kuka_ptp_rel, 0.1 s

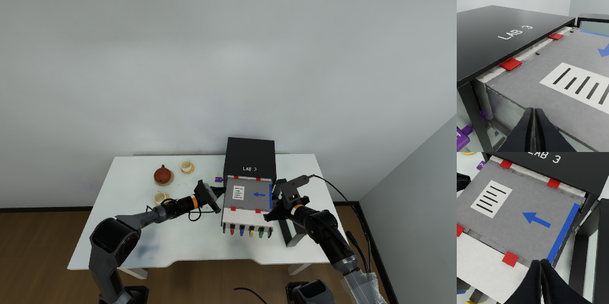R joints 25 53 -50 4 47 -12, 264 -218 277, 62 25 -75, 38 -92 0, 0. L joints -18 110 -54 48 -45 -33, 378 -30 173, 48 -84 -24, -87 -50 1, 0. Camera -51 -34 945, 64 -2 -77, -3 -100 1

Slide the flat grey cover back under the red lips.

R: GRIP(0.3)
L: PTP_REL {A1 0.06, A2 0.01, A3 0.02, A4 0.08, A5 -0.08, A6 -0.02}
